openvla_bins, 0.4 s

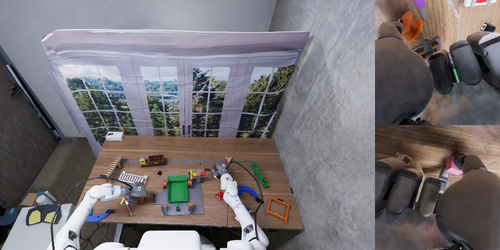R 193 350 1478, -22 58 79, -49 63 -60, 9, tips -66 -153 222, -66 -169 224, -35 -148 128, -15 -150 123, 1 -156 117. L -304 485 1300, -14 53 84, 81 -42 41, 40, tips -60 146 221, -60 196 222, -27 155 120, -5 155 118, 13 161 109. Camera 1312, -1 -70 -71

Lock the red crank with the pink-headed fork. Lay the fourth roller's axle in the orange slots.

128 128 128 128 128 128 0 128 128 128 128 128 128 128 128 128 128 128 128 128 128 128 127 132 135 128 128 128 109 128 128 128 128 128 128 128 128 128 128 128 128 128 128 128
